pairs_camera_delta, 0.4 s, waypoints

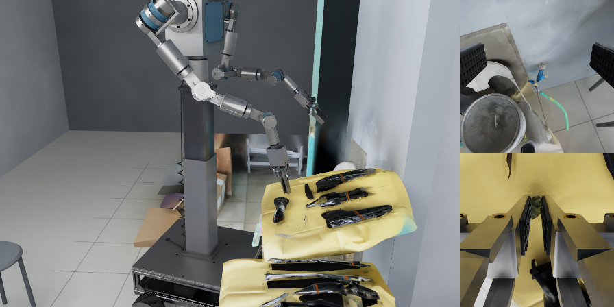R 258 167 1951, 28 91 31, 74 0 -67, 10. L 514 -176 2327, 69 72 2, -34 35 -87, 92. Base. Camera 834, 0 -94 -34

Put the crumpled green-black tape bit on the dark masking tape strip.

R: position x=+3 y=+5 z=+3 rotation rx=+0.1 ry=+0.0 rz=-0.1 grip=-10 | base forward=+0 left=+0 turn_left=+0.0
